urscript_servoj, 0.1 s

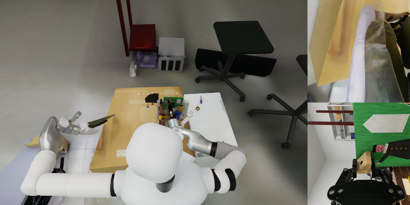R joints 40 38 -76 -112 45 -6 -63, 517 -70 266, 99 13 6, 6 0 -100, 24. L joints -38 85 55 -82 -31 0 -66, 384 417 113, 19 -48 -86, 19 -84 51, 70. Camera -160 33 1250, 56 -1 -83, -4 -100 -1
servoj([0.6941, 0.6650, -1.3324, -1.9600, 0.7817, -0.1013, -1.0970]) # right
rq_move(168) # right
servoj([-0.6558, 1.4779, 0.9519, -1.4320, -0.5474, 0.0067, -1.1524]) # left
rq_move(0) # left

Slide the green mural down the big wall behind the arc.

servoj([0.6951, 0.6514, -1.3206, -1.9493, 0.7982, -0.0985, -1.0985]) # right
rq_move(255) # right
